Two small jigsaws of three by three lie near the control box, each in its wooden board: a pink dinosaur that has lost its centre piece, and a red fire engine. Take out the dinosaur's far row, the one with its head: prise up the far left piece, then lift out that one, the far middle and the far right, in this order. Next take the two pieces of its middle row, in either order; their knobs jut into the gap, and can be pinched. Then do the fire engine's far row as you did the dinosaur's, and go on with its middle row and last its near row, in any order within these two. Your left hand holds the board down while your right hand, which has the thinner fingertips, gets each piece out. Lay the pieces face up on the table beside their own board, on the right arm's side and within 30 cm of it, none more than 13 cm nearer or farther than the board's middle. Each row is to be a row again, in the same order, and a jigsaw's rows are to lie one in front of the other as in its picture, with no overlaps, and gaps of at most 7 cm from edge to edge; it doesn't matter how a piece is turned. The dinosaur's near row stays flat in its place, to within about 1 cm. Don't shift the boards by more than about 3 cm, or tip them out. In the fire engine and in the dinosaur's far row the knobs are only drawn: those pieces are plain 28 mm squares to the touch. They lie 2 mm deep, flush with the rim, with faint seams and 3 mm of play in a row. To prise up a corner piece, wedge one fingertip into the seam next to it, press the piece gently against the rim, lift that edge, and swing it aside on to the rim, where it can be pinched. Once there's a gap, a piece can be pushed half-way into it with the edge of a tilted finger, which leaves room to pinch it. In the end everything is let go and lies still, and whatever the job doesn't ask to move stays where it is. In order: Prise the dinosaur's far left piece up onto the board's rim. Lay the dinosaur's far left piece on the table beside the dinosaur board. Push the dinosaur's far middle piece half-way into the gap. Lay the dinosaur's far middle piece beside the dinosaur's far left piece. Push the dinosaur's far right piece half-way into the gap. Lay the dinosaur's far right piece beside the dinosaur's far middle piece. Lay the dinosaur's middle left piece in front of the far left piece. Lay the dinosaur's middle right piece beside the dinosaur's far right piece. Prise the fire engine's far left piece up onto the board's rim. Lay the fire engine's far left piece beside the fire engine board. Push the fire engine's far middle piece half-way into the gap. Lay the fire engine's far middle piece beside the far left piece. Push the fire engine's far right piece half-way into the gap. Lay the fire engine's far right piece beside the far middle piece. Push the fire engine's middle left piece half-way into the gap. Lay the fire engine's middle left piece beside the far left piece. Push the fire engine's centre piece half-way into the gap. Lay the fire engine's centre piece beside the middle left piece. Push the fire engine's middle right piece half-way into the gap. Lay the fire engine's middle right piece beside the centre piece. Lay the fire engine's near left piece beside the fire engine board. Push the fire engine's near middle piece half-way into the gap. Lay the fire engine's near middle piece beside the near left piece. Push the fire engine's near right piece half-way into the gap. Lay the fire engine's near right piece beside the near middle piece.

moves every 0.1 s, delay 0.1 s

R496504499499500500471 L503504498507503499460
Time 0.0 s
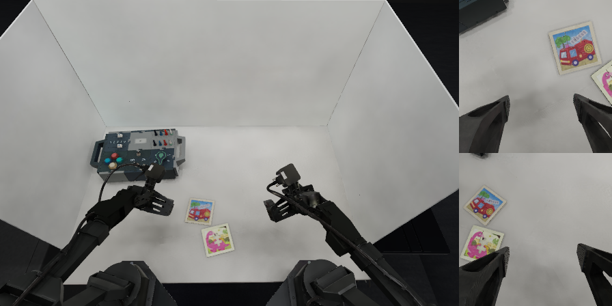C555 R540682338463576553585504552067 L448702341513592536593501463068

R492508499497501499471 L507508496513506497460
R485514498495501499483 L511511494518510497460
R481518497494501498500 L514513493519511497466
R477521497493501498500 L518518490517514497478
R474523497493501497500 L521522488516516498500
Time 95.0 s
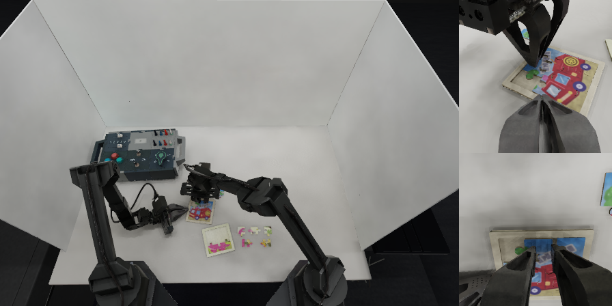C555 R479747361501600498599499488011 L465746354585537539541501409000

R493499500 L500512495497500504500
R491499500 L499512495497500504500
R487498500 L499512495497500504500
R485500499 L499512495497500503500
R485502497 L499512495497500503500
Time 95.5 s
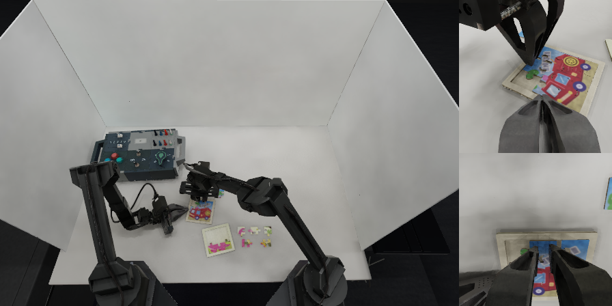C555 R477746362500600499599500488009 L465746354584537539541501409000

R486502496 L500512495497500504500
R489496495 L500512495497500504500
R492490496 L499512496497500504500
R493489497 L499512495497500504500
R492489498 L499512495497500503500
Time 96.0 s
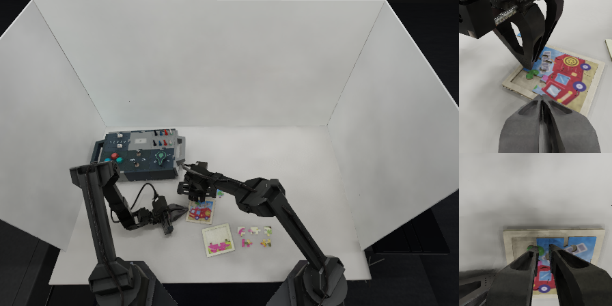C555 R475746361501600498599499489009 L465746354584537539541501409000

R494490501501500501536 L499512495497500504500
R497492504502500502536 L500512495497500504500
R497492504502500502523 L499512495497500503500
R496494503502500502505 L499512495497500504500
R497498502 L500512495497500504500
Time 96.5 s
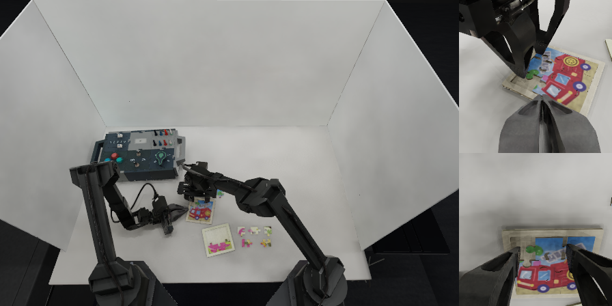C555 R476746361501600498599499489044 L465746354584537539541501409000

R497498502 L499512495497500503500
R498501500 L499512495497500504500
R498504500 L500512495497500504500
R498504499 L499512495497500503500
R499504499 L499512495497500504500
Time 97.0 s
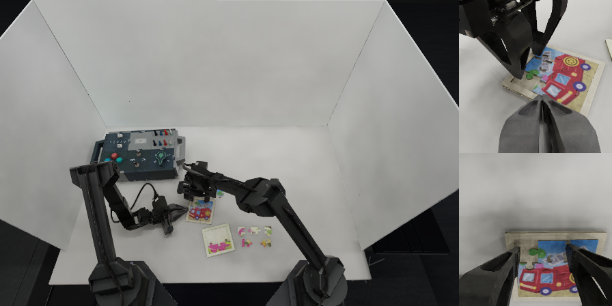C555 R475746362499600500599501489045 L465746354584537539541501409000

R500504498 L500512495497500504500
R500504498 L499512495497500503500
R500504498 L499512495497500504500
R500504498 L500512495497500504500
R500504498 L499512495497500503500
R500502498 L499512495497500504500
R499501499 L500512495497500504500
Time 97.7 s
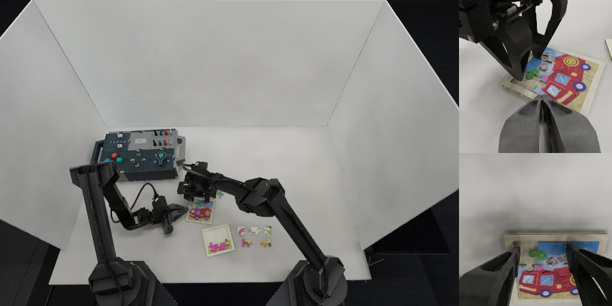C555 R475747362500600500599500489045 L465746354584537539541501409000

L499512495497500503500
L499512495497500504500
L499512495497500504500
L499512495497500504500
R499502501 L499512495497500503500
R499505501 L499512495497500503500
R499505501 L500512495497500504500
R498502501 L500512495497500504500
R498502501 L499512496497500504500
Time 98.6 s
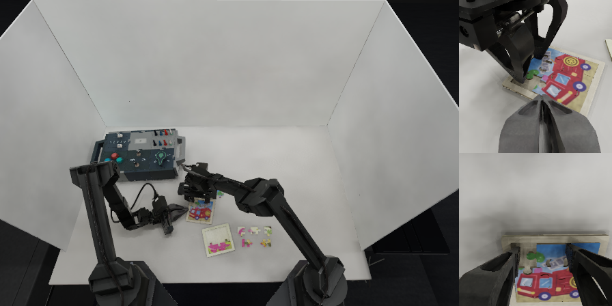C555 R476748362500600499599500489045 L465746354584537539541501409000

R498502501 L500512495497500503500
R498502501 L500512495497500503500
R498501501 L499512495497500504500
L499512495497500504500
L499512496497500504500
L499512495497500504500
R499501501500500500475 L500512495497500503500
R499501501500500500475 L499512495497500503500
R500501500500500500486 L499512495497500504500
R500501500500500500494 L499512495497500504500
R500501499500500500494 L499512496497500504500
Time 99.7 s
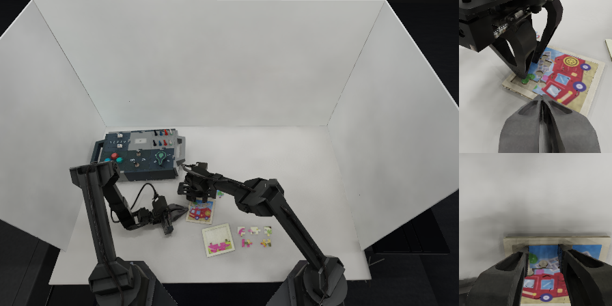C555 R475748362500600500599500489027 L465746354584537539541501409000

R501501499499500500494 L499512495497500504500
R499494501500500500504 L500512495496500503500
R498487503 L499512495497500503500
R505484505 L499512495497500504500
R512482507500499500500 L499512495497500504500
R525483511501497501500 L499512495497500504500
R535483515501497501500 L499512495497500503500
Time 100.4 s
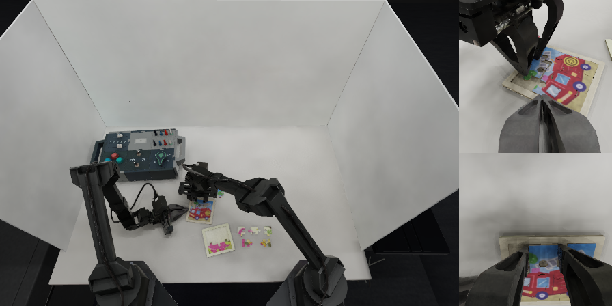C555 R476748362501600498599499489027 L465746354584537539541501409000

R530485515 L499512495497500503500
R532487514501498501500 L499512495497500504500
R534488513501496501500 L500512495497500504500
R537487513501496501500 L499512496497500504500
R540488516502497502500 L500512495497500503500
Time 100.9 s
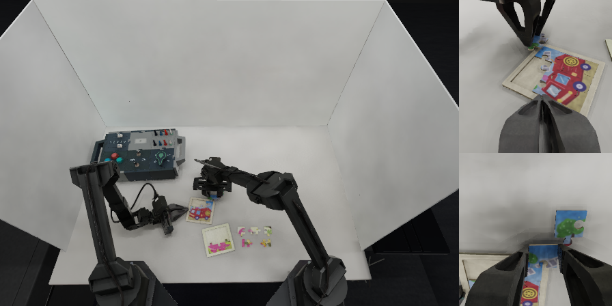C555 R492747368501600498600499495027 L465746354584537539541501409000

R539488515502497502500 L500512495496500503500
R536490513501497501500 L499512495497500504500
R525490509 L499512495497500504500
R519493507501498501500 L499512496497500504500
R517495506 L499512495497500504500
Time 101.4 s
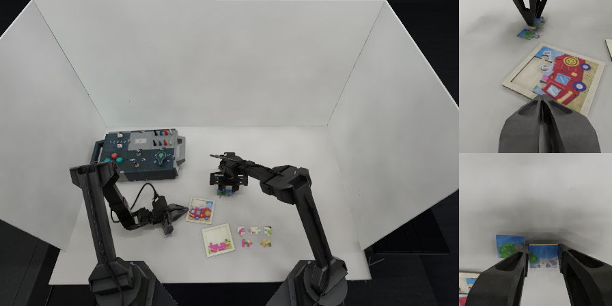C555 R506747374501600498600499499027 L465746354584537539541501409000

R515496505502498501500 L500512495496500503500
R515496506 L499512495497500504500
R511494505 L499512495497500504500
R507495504 L499512495497500503500
R504497502 L499512495497500503500
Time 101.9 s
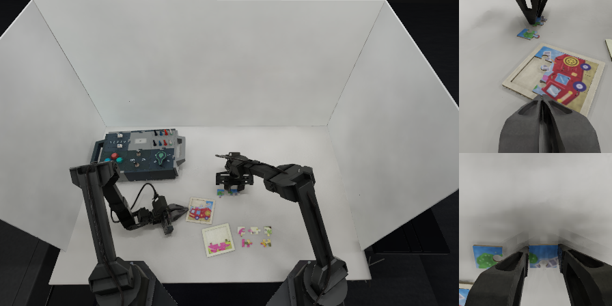C555 R511749375500600499600500501027 L465746354584537539541501409000

R503498501 L499512495497500504500
R503500500 L500512495497500504500
R504503500 L499511496497500503500
R504504499 L500512495497500503500
R504504498 L499512495497500504500
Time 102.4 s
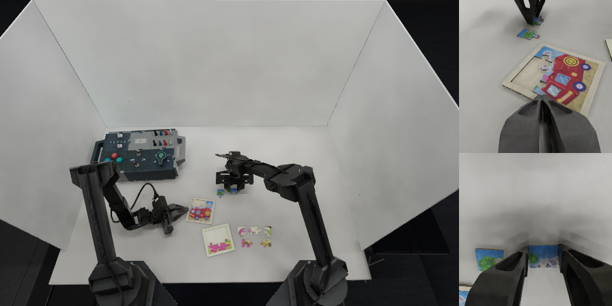C555 R511749376499600500600501501027 L465746354584537539541501409000

R505504497 L499512495497500504500
R505504497 L499512496497500504500
R504504498 L499512495497500503500
R504504498 L500512495496500503500
R505504497 L499512495497500504500
R505504497 L499512495497500504500
R505504497 L499512496497500504500
R504504498 L499512495497500503500
R504502498499499499514 L500512495496500503500
R505501497499499499512 L499512495497500504500
R506494498499499499507 L499512495497500504500
R505486497 L500512495497500503500
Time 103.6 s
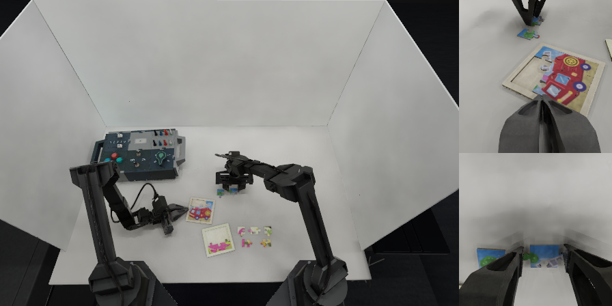C555 R511749376499600501600501501038 L465746354584537539541501409000

R495484492499501499500 L499512495497500503500
R484481489500502500500 L499512495497500504500
R472483483501503501500 L499512495497500504500
R463485480501503501500 L499512496497500504500
R466488483 L500512495497500503500
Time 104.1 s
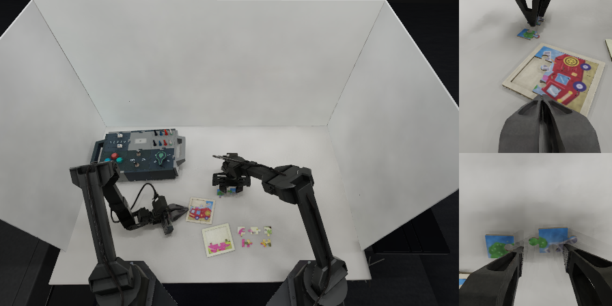C555 R508747373501600498600499498038 L465746354584537539541501409000

R466488484502503501472 L500512495497500503500
R465490484502504501472 L500512495497500503500
R469491486501503501484 L500512495497500503500
R471497486501502501500 L500512495497500503500
R474504486500503500500 L500512495497500503500
